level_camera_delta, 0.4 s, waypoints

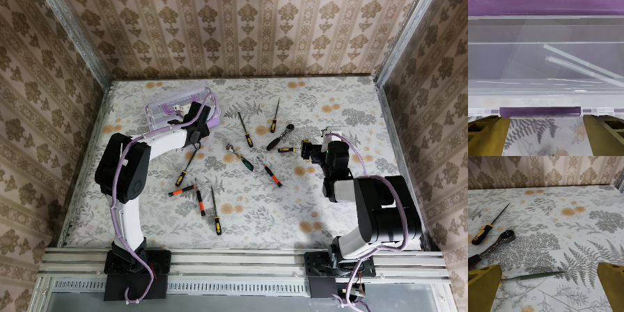R 259 867 528, 2 42 91, 100 1 -2, 93. L -204 897 612, -22 76 61, 93 -1 36, 68. Camera 954, -4 87 49, 100 5 0

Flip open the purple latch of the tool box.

R500500500 L497505507497501501501
